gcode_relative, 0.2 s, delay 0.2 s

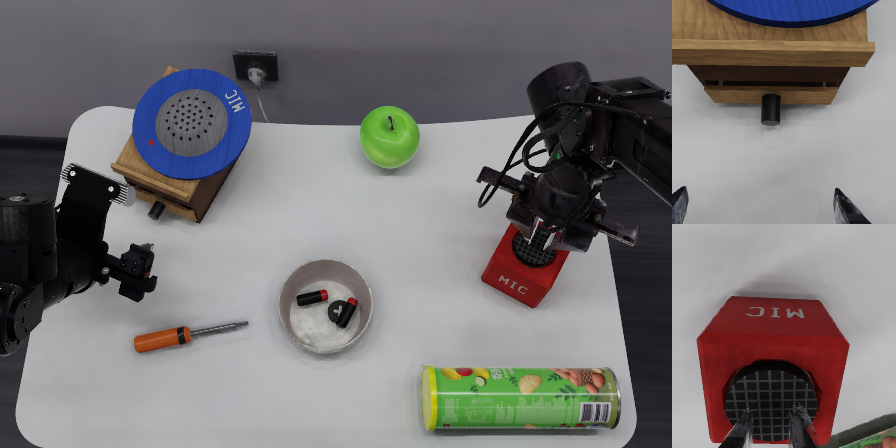R 359 -248 103, -1 -2 -100, -46 -89 3, 18. L 370 238 71, 64 -28 -72, -40 -92 0, 69. Camera 7 0 865, 43 -2 -90, 0 -100 2

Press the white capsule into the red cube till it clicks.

T1 G91 G1 X0.3 Y0.1 Z-7.3 A0.0 B0.0 C0.0 S18.0
T2 G91 G1 X0.0 Y0.0 Z0.0 A0.1 B-0.1 C0.2 S69.7
